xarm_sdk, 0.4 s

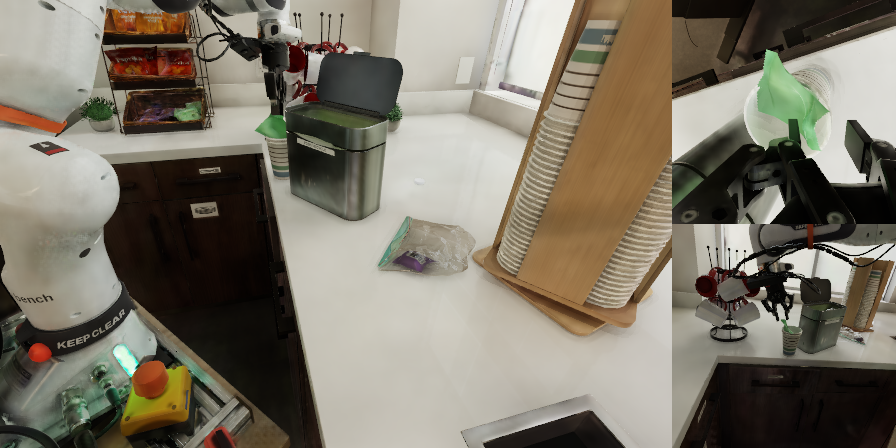R 607 178 173, -27 -22 -94, 82 46 -34, 39. Camera -64 -502 406, 69 49 -54, 58 -81 2
arm.set_servo_cartesian([606.7, 177.8, 172.5, -160.0, 3.2, 120.2])
arm.set_gripper_position(378)

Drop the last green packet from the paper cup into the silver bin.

arm.set_servo_cartesian([598.0, 171.8, 157.8, -161.3, 3.3, 120.4])
arm.set_gripper_position(380)
